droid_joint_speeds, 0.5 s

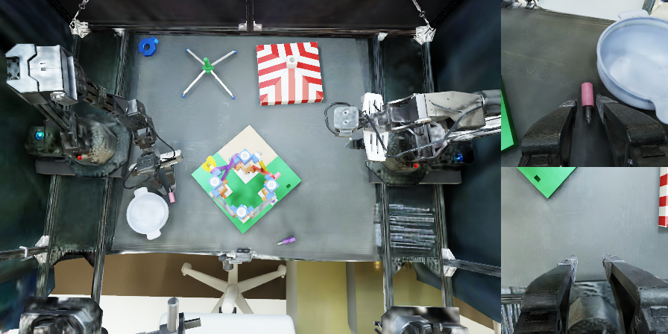R joints 5 -43 43 -2 69 6, -8 -260 211, 0 33 -95, 100 0 1, 24. L joints 14 15 66 89 -60 -10, -132 234 28, -83 -28 -49, -32 95 0, 20. Camera -218 -22 935, 18 1 -98, 3 -100 0

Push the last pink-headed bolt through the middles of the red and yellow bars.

[0.00, 0.00, 0.00, 0.00, 0.00, 0.00, 0.59, -0.16, 0.13, -0.02, -0.24, 0.00, 0.13, 0.66]
